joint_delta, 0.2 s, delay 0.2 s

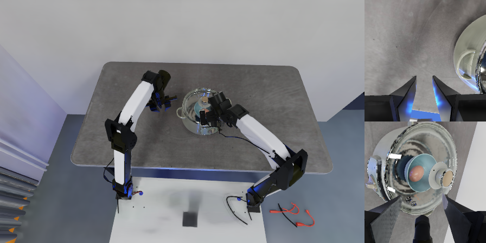R joints 38 88 82 -46 15 -70, 355 -97 216, 59 14 -79, 77 16 61, 62. L joints -22 115 120 -88 1 -39, 371 152 181, 7 -5 -100, 29 -95 6, 25. Camera -164 21 987, 51 3 -86, 5 -100 -1

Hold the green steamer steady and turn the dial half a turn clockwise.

R518416384543510313501 L500500500500500500501
